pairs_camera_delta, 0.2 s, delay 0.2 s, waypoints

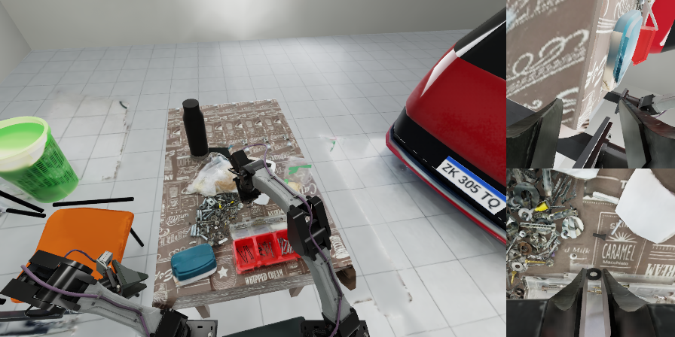R -23 128 945, -12 35 93, 95 -24 21, 13. L -369 376 785, 69 -15 71, 34 -79 -50, 54. Camera 867, 3 -66 -75

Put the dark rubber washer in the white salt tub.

R: position x=+16 y=-66 z=-24 rotation rx=+11.3 ry=+5.5 rz=+10.4 grip=-13 | L: position x=+1 y=+0 z=+0 rotation rx=-0.1 ry=+0.4 rz=-0.6 grip=+1
